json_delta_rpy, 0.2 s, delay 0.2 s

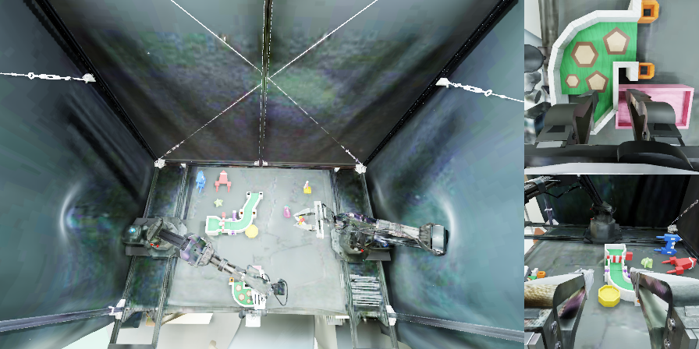R 34 -154 254, 1 98 -19, 100 0 4, 33. L -228 20 38, -1 21 -98, 100 5 0, 31. Camera -234 9 1226, 45 -1 -90, 2 -100 2

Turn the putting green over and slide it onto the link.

{"right": {"position": {"x": 0.5, "y": -0.1, "z": 0.2}, "rotation": {"roll": 0.1, "pitch": 0.0, "yaw": -0.3}, "grip": 0.52}, "left": {"position": {"x": -0.6, "y": -0.8, "z": 1.0}, "rotation": {"roll": -0.5, "pitch": -0.1, "yaw": -0.5}, "grip": 0.00}}
